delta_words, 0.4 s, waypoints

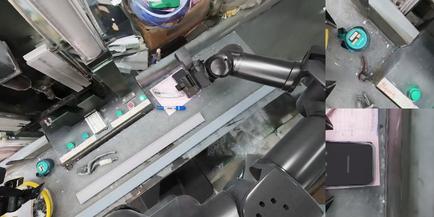R 112 742 281, -15 97 20, 81 1 59, 95. L -495 641 -161, 5 97 26, 98 0 -21, 78. Camera 759, 0 98 20, 100 0 0

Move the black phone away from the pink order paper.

R right 1 down 8 near 2 tipaway 0 close 40 L right 0 open 1
